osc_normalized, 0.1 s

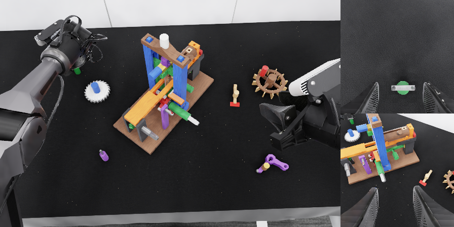R 225 -177 297, 67 41 -62, 50 -86 -3, 36. L 522 272 54, 37 35 -86, 69 -72 0, 48. Camera 2 -3 704, 47 0 -88, -4 -100 -2

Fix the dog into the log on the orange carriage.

[0.000, 0.000, 0.000, 0.000, 0.000, 0.000, 0.26, 0.005, 0.006, -0.008, 0.000, 0.000, 0.000, 0.05]
